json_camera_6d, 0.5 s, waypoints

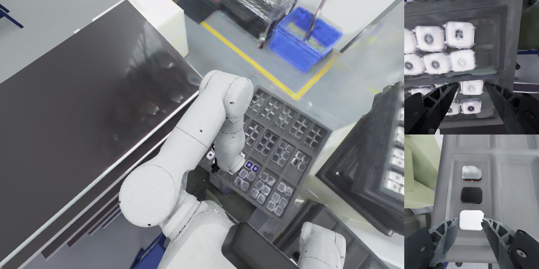R 457 672 832, 29 4 96, 65 72 -23, 43. L 89 151 899, -9 22 97, -67 71 -22, 51. Camera 939, 0 -25 -97
{"right": {"position": [0.457, 0.672, 0.832], "rotation": [0.697, -0.694, -0.181, 0.655, 0.719, -0.233], "gripper": 0.043}, "left": {"position": [0.089, 0.151, 0.899], "rotation": [0.741, 0.666, -0.085, -0.666, 0.712, -0.222], "gripper": 0.051}}

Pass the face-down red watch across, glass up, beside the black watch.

{"right": {"position": [0.457, 0.672, 0.832], "rotation": [0.698, -0.693, -0.180, 0.655, 0.719, -0.232], "gripper": 0.000}, "left": {"position": [0.085, 0.147, 0.899], "rotation": [0.741, 0.666, -0.087, -0.666, 0.712, -0.223], "gripper": 0.051}}
